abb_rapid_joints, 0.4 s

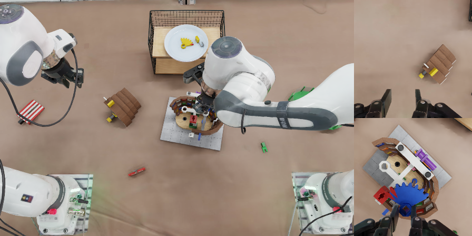R joints 48 2 9 -125 3 127 24, 278 -65 224, -4 0 -100, 54 -84 -2, 21. L joints -16 -30 -1 -149 -1 119 -16, 359 415 280, 0 1 -100, 1 -100 -1, 36. Camera -41 28 1065, 32 2 -95, -1 -100 -3
T_ROB_R: MoveAbsJ [47.9,1.8,9.3,-124.7,3.2,126.9,23.7], vmax, fine, tool0;
T_ROB_R: g_MoveTo 21.0;
T_ROB_L: MoveAbsJ [-15.8,-30.4,-0.8,-148.6,-1.3,118.9,-15.7], vmax, fine, tool0;
T_ROB_L: g_MoveTo 36.3;

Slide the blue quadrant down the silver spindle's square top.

T_ROB_R: MoveAbsJ [48.0,2.8,9.2,-125.3,0.5,129.4,24.2], vmax, fine, tool0;
T_ROB_R: g_MoveTo 0.4;
